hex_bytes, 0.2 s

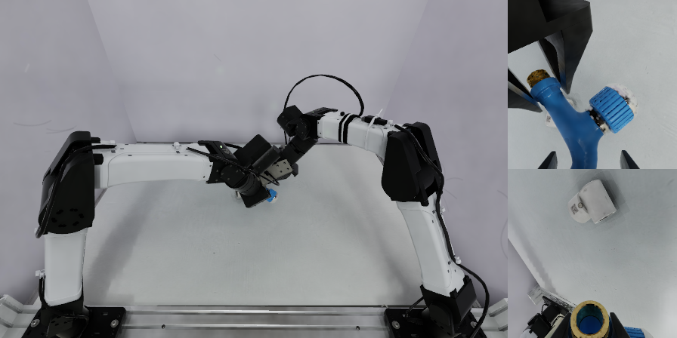R 44 509 556, -61 79 -8, 77 57 -27, 27. L 16 498 489, 27 80 54, 43 40 -81, 49. Camera 653, 1 65 76, 100 -1 0

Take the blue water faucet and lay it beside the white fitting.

800800800800800800FFF8028057FE8008008007D9
